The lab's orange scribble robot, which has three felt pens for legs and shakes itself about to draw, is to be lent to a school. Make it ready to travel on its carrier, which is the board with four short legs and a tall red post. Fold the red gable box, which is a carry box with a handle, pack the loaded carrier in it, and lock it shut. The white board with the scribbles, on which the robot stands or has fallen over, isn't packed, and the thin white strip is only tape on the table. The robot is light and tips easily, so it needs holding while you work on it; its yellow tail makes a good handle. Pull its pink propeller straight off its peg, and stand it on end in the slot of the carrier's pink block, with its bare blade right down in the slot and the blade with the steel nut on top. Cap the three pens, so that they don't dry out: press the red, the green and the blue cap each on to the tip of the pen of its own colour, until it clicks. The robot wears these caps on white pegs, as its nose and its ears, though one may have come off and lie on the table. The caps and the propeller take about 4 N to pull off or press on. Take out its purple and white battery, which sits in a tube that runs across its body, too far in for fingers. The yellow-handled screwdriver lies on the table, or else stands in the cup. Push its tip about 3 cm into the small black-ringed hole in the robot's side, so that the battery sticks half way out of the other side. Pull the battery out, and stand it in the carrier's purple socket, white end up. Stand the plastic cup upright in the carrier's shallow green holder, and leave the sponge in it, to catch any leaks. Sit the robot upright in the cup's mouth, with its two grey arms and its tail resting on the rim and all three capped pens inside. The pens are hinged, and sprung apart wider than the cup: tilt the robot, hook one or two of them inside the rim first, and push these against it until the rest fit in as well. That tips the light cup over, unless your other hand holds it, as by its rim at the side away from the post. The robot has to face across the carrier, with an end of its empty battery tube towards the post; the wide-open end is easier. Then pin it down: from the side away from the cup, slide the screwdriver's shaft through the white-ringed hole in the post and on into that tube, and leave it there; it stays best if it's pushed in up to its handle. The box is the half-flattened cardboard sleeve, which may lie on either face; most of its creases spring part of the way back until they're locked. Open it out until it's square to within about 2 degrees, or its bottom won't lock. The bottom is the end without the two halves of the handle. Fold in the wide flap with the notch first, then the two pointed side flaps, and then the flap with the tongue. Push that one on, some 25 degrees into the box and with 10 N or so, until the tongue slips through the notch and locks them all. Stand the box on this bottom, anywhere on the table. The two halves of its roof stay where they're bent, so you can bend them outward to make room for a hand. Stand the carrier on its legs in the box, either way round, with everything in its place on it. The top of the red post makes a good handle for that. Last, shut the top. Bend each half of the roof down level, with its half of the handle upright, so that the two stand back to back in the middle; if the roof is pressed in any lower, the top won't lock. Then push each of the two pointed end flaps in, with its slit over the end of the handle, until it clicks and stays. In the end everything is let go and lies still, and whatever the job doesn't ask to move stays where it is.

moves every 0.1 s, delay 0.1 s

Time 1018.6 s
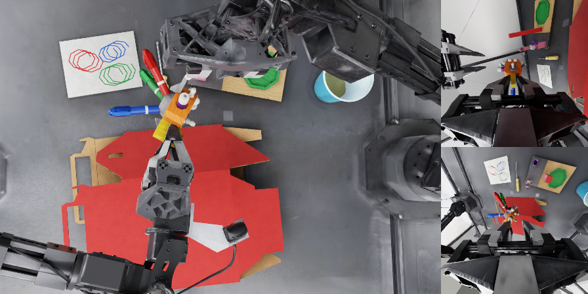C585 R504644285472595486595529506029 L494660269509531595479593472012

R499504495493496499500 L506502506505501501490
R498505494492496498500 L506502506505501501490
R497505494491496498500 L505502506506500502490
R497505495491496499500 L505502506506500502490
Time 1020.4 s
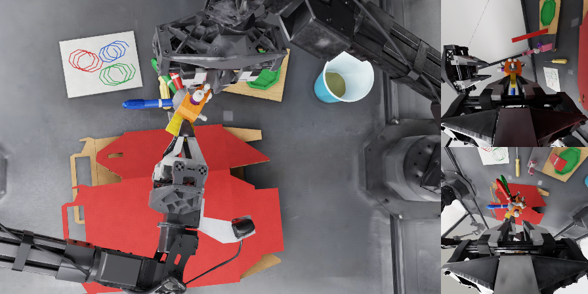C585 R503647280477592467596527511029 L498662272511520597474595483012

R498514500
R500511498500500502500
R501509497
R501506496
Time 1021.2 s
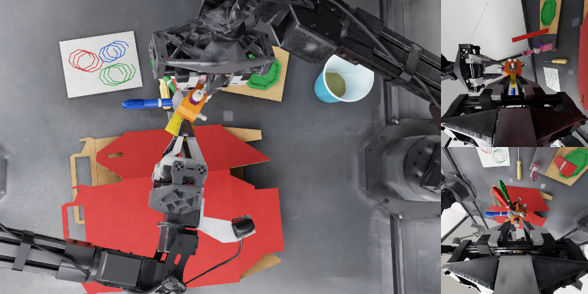C585 R501655281475591467595529510029 L498662272511520597474595483012

R501503493
R502500494
R502498494
R502496494
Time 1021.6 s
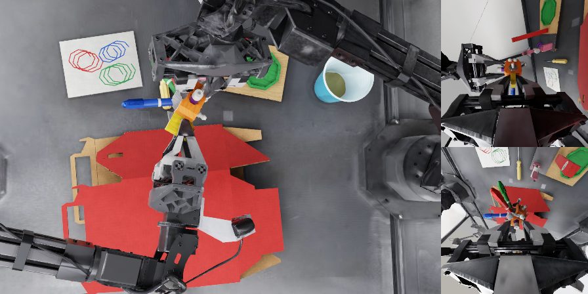C585 R501657281475591467595529509029 L497662272510520597474595483012

R502496494
R502496495
R502496495
R502496495
R502496495
R502496495
R502498496
R502499497
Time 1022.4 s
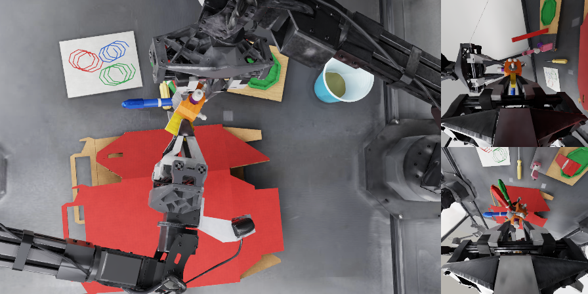C585 R501656280475591467595530510029 L497662272510520597474595483012

hold
hold
hold
R501499498
R502497497
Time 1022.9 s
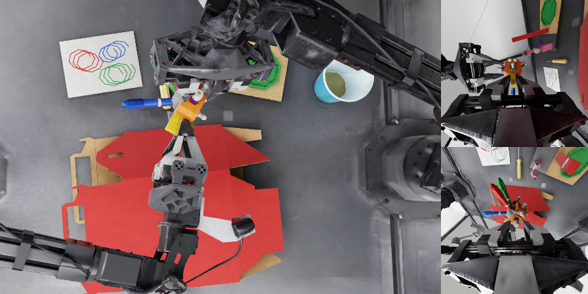C585 R501656279475591467595530510029 L497662272510520597474595483012

R501498498500500500470
R501499498500501500470
R501500499500501500485
R501500499500501499487
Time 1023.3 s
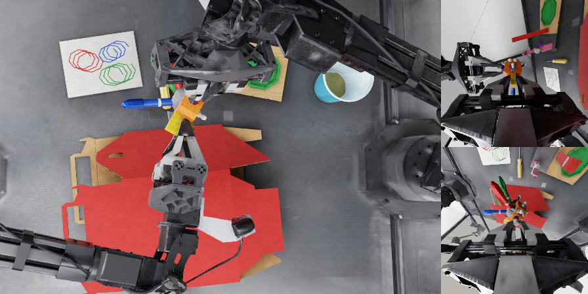C585 R501655279474591468595530510013 L497662272510520597474595483012

R500500499499500499487
R501500500499500499487
hold
hold
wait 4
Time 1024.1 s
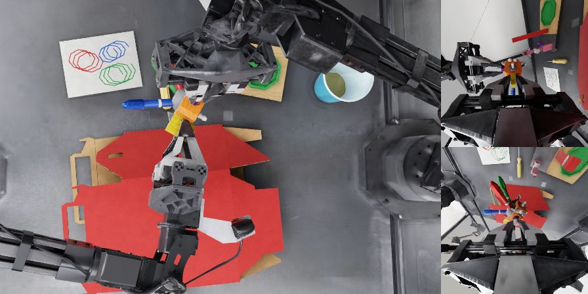C585 R502655279474591467595530510013 L498662272511520597474595483012

hold
hold
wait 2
R502492502
R504482504
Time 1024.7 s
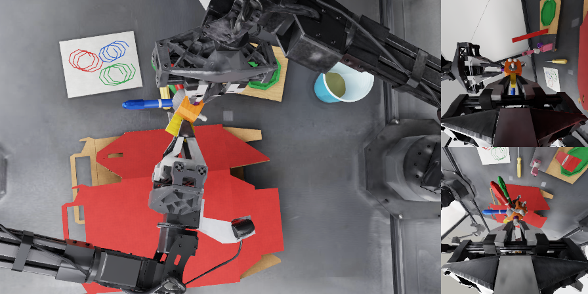C585 R502655279475591467595530510013 L498662271511520597474595483012

R506478506 L498501501499498500490
R505479507501499500490 L495502502498497500490
R500492514503498498490 L484508502493493498490
R496505522504497496490 L475513502488489495490
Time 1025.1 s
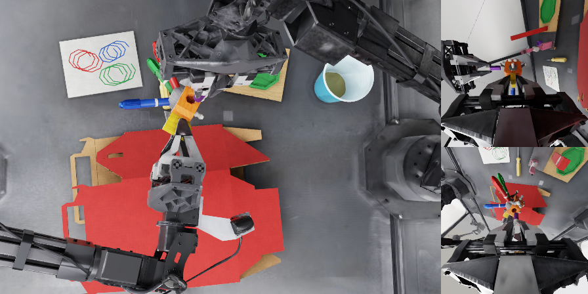C585 R504648280476591467595529511013 L496663272507522597475595480012

R495515531506495496490 L470505497485488492490
R494520536508494497490 L470492493485489489490
R496514526506496499490 L481489492490494491490
R498515526507496500490 L489480489492498490490
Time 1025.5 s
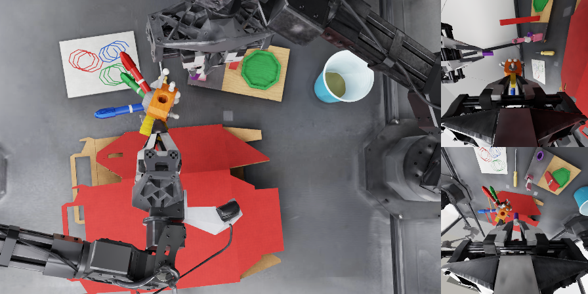C585 R502653289483594472596523519013 L486666272496536593486592463012

R498519529508495500490 L493473486491500487490
R498519529508495500490 L494470484491501486490
R499522530508495500490 L500465483492502485490
R501526530508493499490 L505461483491504484490
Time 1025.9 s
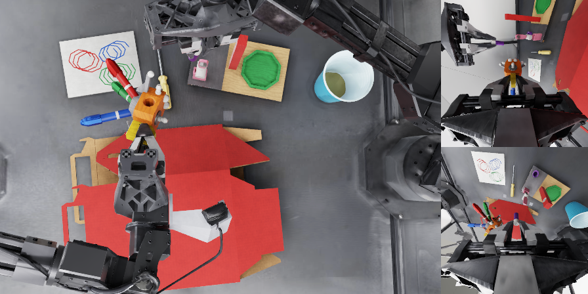C585 R501659298485597479594520527013 L483660269498545589498589455012

R502528529507493499490 L507461484492504484490
R504533526506493497490 L509462487492504485490
R506536523505493495490 L512464488491504486490
R507538523504493495490 L513464488491505486490
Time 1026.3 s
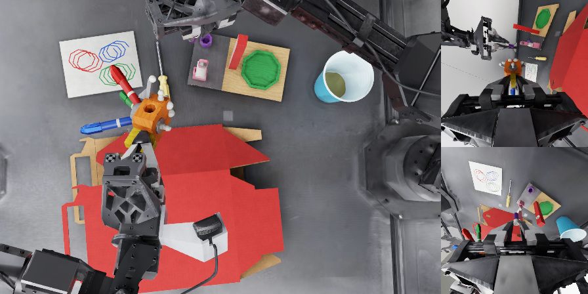C585 R501669307488598485592516537013 L485649265507552585511585448012

R506527516503495496490 L509473491494504490490
R507528514502495495490 L510476492494504490490
R508533513501494494490 L513476493493504490490
R510538514500493493490 L514475494492504490490
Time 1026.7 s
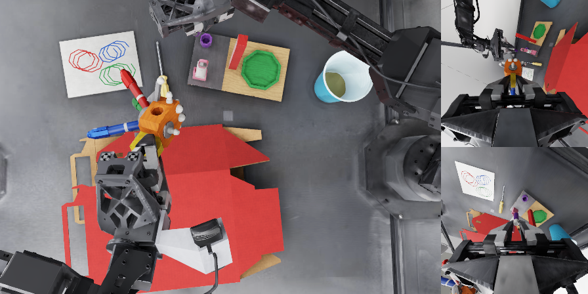C585 R503679312495599487589510544013 L488643263514557581518579441012

R509528511500495495490 L510478496494503492490
R509523509500496496490 L509482498494502493490
R508522507500496496490 L510486498495502494490
R507521506500496496490 L510487498495502494490
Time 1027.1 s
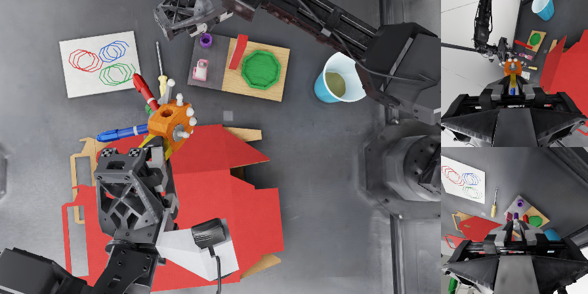C585 R505689315502599487587505549013 L491638262519561577523573436012

R507518505500497497490 L510490498496502495490
R506514504500497497490 L509492498497502496490
R506512504499498497490 L508493497497502497490
R506511503499498498490 L508494497498503497490
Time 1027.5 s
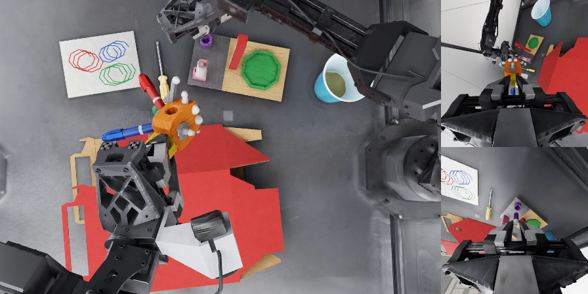C585 R507695316506599486585502553013 L492635263522563574526569433012

R505508504500498498490 L509495497498503498490
R505508504 L509495497498502498490
R505509504500499498490 L508495498498502497490
R504506503 L507497498
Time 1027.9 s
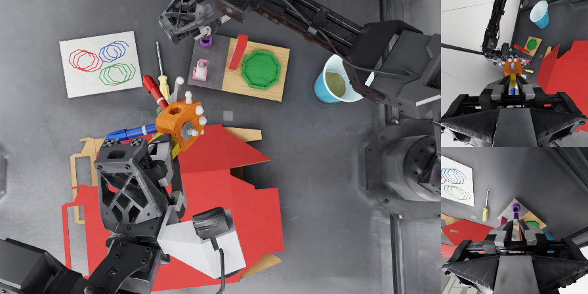C585 R507698317509599486584501554013 L494635263523565572527567431012

R503503502 L507497497
R503501502 L506497497
R503500502 L505497497
R502500502 L505496497
R503500502 L505497497
R502500502 L505497497
R502500502 L505497497
R502500502 L505497497
R502500502 L505497497
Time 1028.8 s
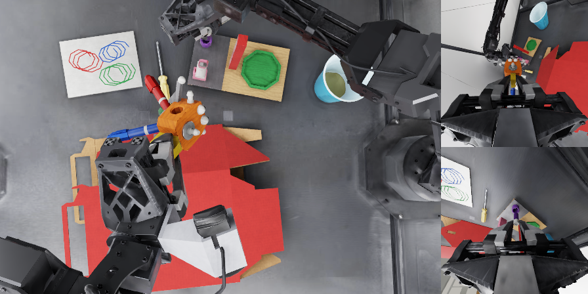C585 R508699317509598485584500554013 L494634263524565572527566431012

R502500502 L505498497
R502499502 L503499498
R502500502 L501500498
R502500502 L501500498
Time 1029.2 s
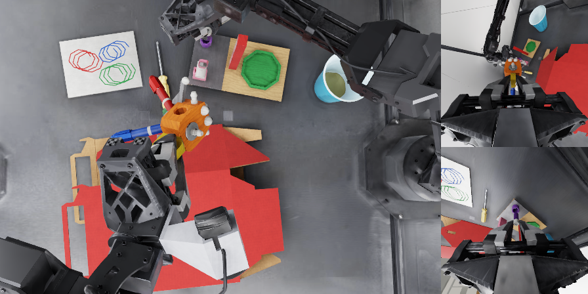C585 R508700317510598485584500554013 L495634263526565572528566430012

R502500502
R502499502
R502499502
R502499502
R502499501
R501498500
hold
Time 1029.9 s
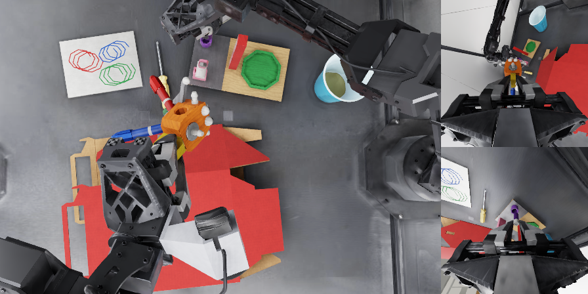C585 R508700317510598485584500554013 L495634263526565571528566430012

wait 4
R500498500
R500497500
R500497501
R500497501
R500497501
R499499500
R497500499500500503490
R497501500500500503490
R497501499500500503490
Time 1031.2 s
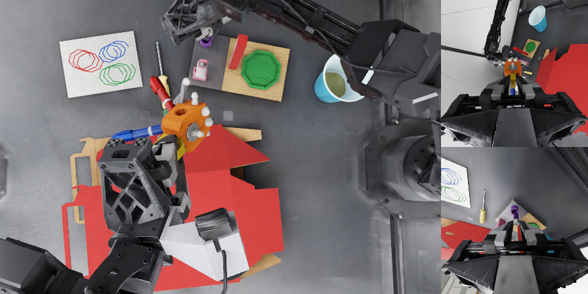C585 R508701317510598485584500554013 L495634262526565571527566430012

R498500500
R499499500
R499499501
R500499501
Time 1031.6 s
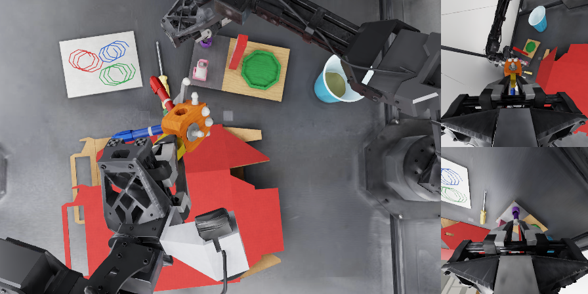C585 R508703317508599485584501554013 L495634262526565571527566430012

R500498501
R500498501
R499497500
R499496500
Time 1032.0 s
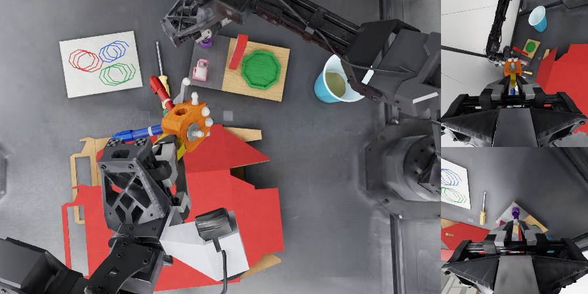C585 R508703317508599485584502554013 L495634262526565571527566430012

R499496500
R499496500
R499496500
R499496500
R499496501
R499497500
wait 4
R500500500
R499502500
R499504500
R499506500
R501508500
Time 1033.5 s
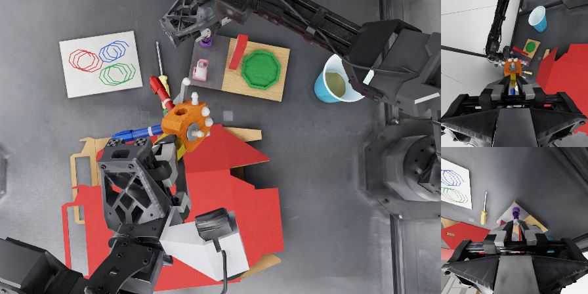C585 R507703317507599485584502554013 L495634262526565571527566430012

R501509500
R501511500
R500512499
R501514499
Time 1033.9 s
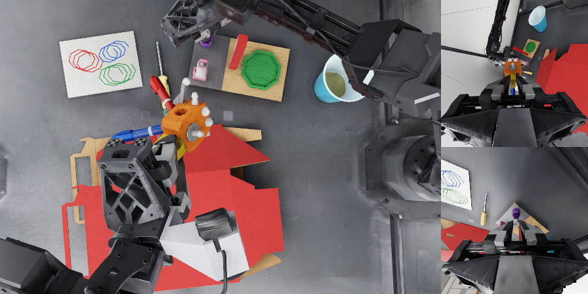C585 R507704317506599486584503554013 L495634262526565571527566430012

R500500500500500500490
R500500500
hold
hold
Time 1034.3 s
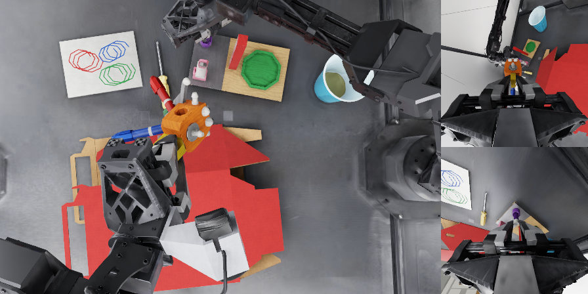C585 R507704317506599486584503554013 L495634262526565571527566430012

hold
hold
R500500500
R500500499
hold
R501500499
R501500498500500499490
R501500498
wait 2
R501501499
R500502499
R500503499
R500504499
R501506499
R501508498
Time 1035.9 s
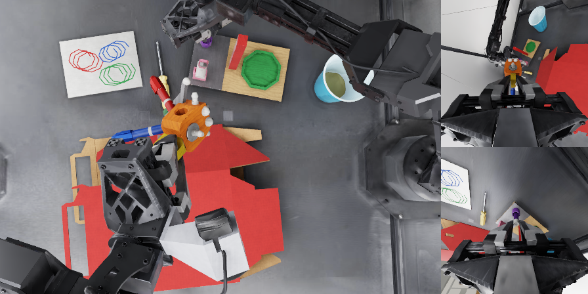C585 R508704317506599486584502554013 L495634262526565571527566430012

R501509498
R501510499
R501511499
R500512498
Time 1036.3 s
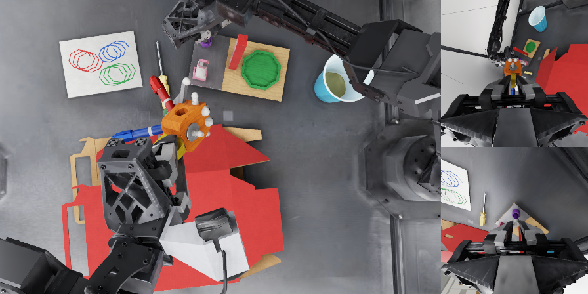C585 R508705317506599486584503554013 L495634262526565571527566430012

R501513498
R501512498
R501511498
R501510498
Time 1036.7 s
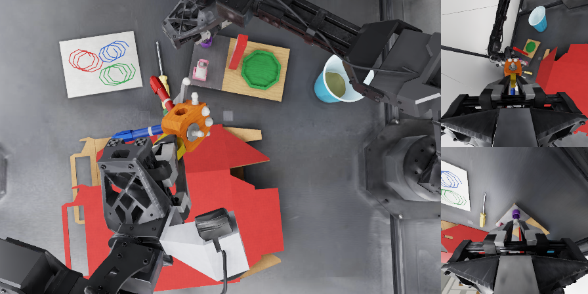C585 R507706317505599486584503554013 L495634262526565571527566430012

R501510498
R501510498
R501510498
R501510498
R501509498
R501506498
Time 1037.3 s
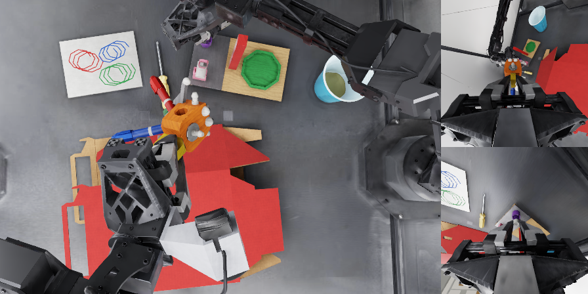C585 R507707317506599486584503554013 L495634262526565571527566430012

R501503499
R501503499
R500502499
R500502499
R501502498
R501503499
R500502499
R500502499
R501502498
R501502498
R500502499
R500502499
R501502498
R501502498
R500502499
R500502499
R501502498499500499514
R501502498499500499511
R501503499500500499508
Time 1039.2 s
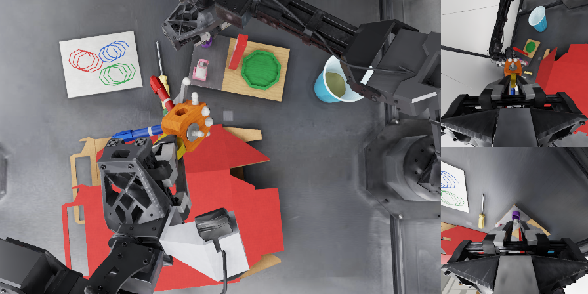C585 R508708317506599486584502554019 L495634262526565571527566430012

R500502499
R500502499
hold
R499488499
R499475501
R497466502500499501500
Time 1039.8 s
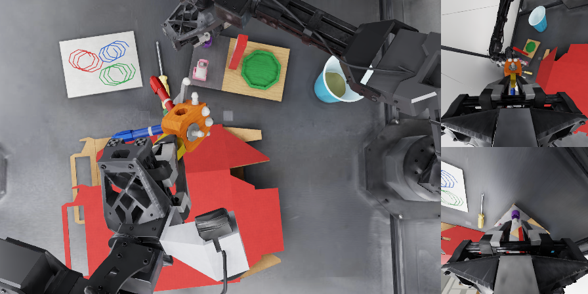C585 R508707317508599485584501554023 L495634262526565571527566430012

R497461505500499503500 L501500500
R502461508500494508500 L501499503500499499490
R507462512500490513500 L501500504499499499490
R513466515500488516500 L501500506498498498490
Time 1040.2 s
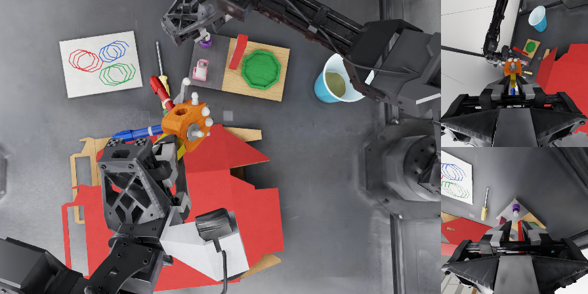C585 R508698317506599484580505559023 L495634262526565571527566430012

R519472515499487517500 L502500508498497497490
R523475511499486517500 L502500509498497497490
R525475508499486518500 L502499509497497497490
R528476505499487518500 L502500510497496497490
